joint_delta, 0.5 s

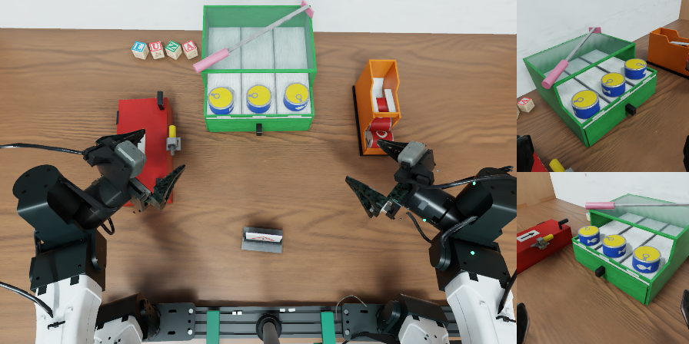R joints -14 52 24 5 -61 -20, 277 -167 236, 65 73 -21, 74 -67 1, 94. L joints 16 50 27 2 55 24, 289 197 244, 76 -62 -22, -65 -76 -9, 93. Camera 72 39 785, 32 -2 -95, 0 -100 3

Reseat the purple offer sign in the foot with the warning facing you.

R500500500500500500501 L495512485507544471501
